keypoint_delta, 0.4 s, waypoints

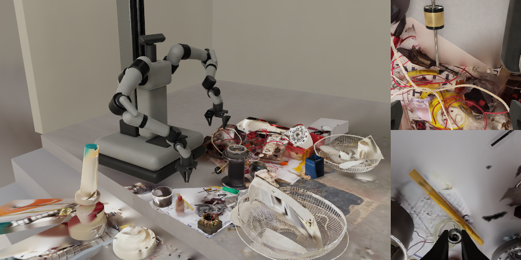R -42 832 1556, 1 100 0, 99 -1 -15, 10. L 123 664 1892, -2 100 0, -84 -2 55, 89. Camera 938, 0 34 94, 100 0 0

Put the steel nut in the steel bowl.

R397497461512499505485499492 L500500500504500498496500502
